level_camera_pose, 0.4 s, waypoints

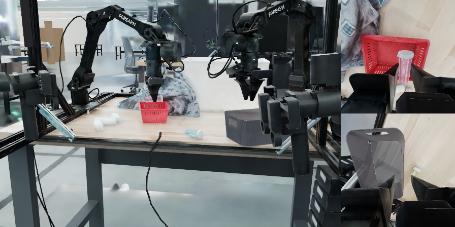R 259 191 1079, 3 99 -10, -32 11 94, 32. L -62 226 1243, 1 100 0, 15 0 -99, 22. Camera 316, 0 22 97, 100 0 0
R565548520503599490468511594032 L484557561501600500515500401022

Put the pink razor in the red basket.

R565548520502599490468511594032 L484564561501600500514500401000
